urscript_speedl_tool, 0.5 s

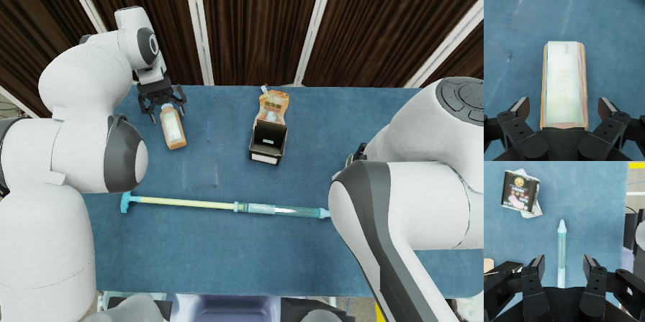R 232 559 158, 2 100 0, -6 0 -100, 48. L -251 809 481, 14 88 -46, -95 0 -31, 85. Camera 871, -1 93 37, 100 1 0

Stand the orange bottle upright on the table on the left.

speedl(in_tool([0.000, -0.002, 0.001, -0.01, 0.00, 0.00]), a=5) # right
rq_move(111) # right
speedl(in_tool([0.000, 0.000, 0.035, 0.00, 0.00, 0.00]), a=5) # left
rq_move(0) # left
